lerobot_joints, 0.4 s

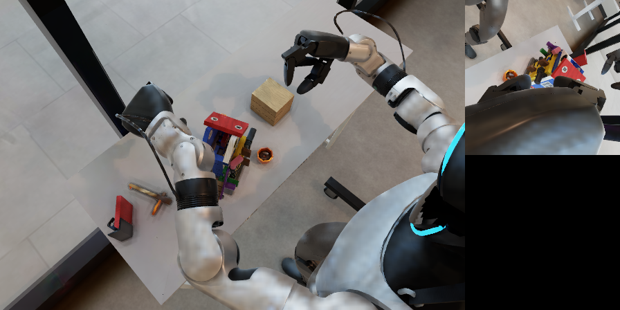R joints -32 -54 13 38 21 -57 35, 302 -173 220, -12 81 -57, 55 53 65, 28, tips -20 70 129, -22 105 124, -51 43 53. L joints -74 28 -51 29 -3 40 -6, 435 35 214, 9 -55 -83, 96 -16 21, 33, tips 20 60 127, 17 97 125, 47 33 51. Camera 134 191 719, 28 -30 -91, -73 -68 0
{"right_j1.pos": -31.5, "right_j2.pos": -53.7, "right_j3.pos": 13.0, "right_j4.pos": 38.0, "right_j5.pos": 20.7, "right_j6.pos": -56.6, "right_j7.pos": 35.4, "right_grip.pos": 28, "right_thumb_x.pos": -20.4, "right_thumb_y.pos": 69.9, "right_thumb_z.pos": 129.1, "right_index_x.pos": -21.8, "right_index_y.pos": 104.7, "right_index_z.pos": 123.7, "right_middle_x.pos": -50.6, "right_middle_y.pos": 42.7, "right_middle_z.pos": 53.3, "left_j1.pos": -74.5, "left_j2.pos": 28.2, "left_j3.pos": -50.6, "left_j4.pos": 29.2, "left_j5.pos": -2.8, "left_j6.pos": 40.4, "left_j7.pos": -6.0, "left_grip.pos": 34, "left_thumb_x.pos": 20.0, "left_thumb_y.pos": 60.4, "left_thumb_z.pos": 127.0, "left_index_x.pos": 16.7, "left_index_y.pos": 96.5, "left_index_z.pos": 125.3, "left_middle_x.pos": 47.2, "left_middle_y.pos": 33.2, "left_middle_z.pos": 50.8}

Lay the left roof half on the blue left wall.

{"right_j1.pos": -32.0, "right_j2.pos": -54.1, "right_j3.pos": 13.2, "right_j4.pos": 37.6, "right_j5.pos": 20.9, "right_j6.pos": -56.5, "right_j7.pos": 35.2, "right_grip.pos": 25, "right_thumb_x.pos": -20.4, "right_thumb_y.pos": 69.4, "right_thumb_z.pos": 129.2, "right_index_x.pos": -22.0, "right_index_y.pos": 105.1, "right_index_z.pos": 123.8, "right_middle_x.pos": -50.6, "right_middle_y.pos": 42.7, "right_middle_z.pos": 53.3, "left_j1.pos": -59.0, "left_j2.pos": 33.5, "left_j3.pos": -32.1, "left_j4.pos": 27.2, "left_j5.pos": -10.6, "left_j6.pos": 53.4, "left_j7.pos": 10.3, "left_grip.pos": 27, "left_thumb_x.pos": 19.8, "left_thumb_y.pos": 61.6, "left_thumb_z.pos": 126.8, "left_index_x.pos": 16.4, "left_index_y.pos": 95.6, "left_index_z.pos": 125.1, "left_middle_x.pos": 47.2, "left_middle_y.pos": 33.2, "left_middle_z.pos": 50.8}
